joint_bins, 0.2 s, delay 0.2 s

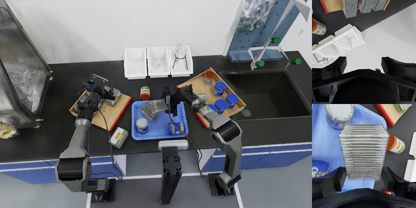R joints 29 110 -92 11 52 97, 399 -37 158, 31 33 -89, 88 24 40, 68. L joints 1 84 -66 -20 16 46, 446 281 285, 89 -8 -46, 27 89 37, 73. Camera -174 33 1032, 55 -2 -83, -5 -100 -1

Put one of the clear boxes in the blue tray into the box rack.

128 128 128 128 128 128 154 128 128 127 129 128 127 216
